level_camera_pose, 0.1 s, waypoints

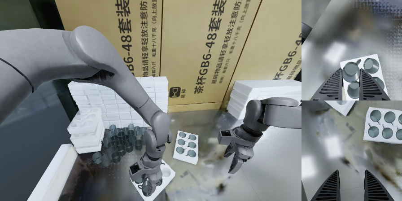R 387 595 335, 0 100 1, 22 -1 98, 74. L -19 675 265, -12 99 -7, -47 0 88, 52. Base. Camera 778, 0 55 84, 100 0 0
R597649334500600501522499598074 L495669316488599493453500588052 B500500500

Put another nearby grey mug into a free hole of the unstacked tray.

R597649333501600500522500597074 L495670316488599493453500588047
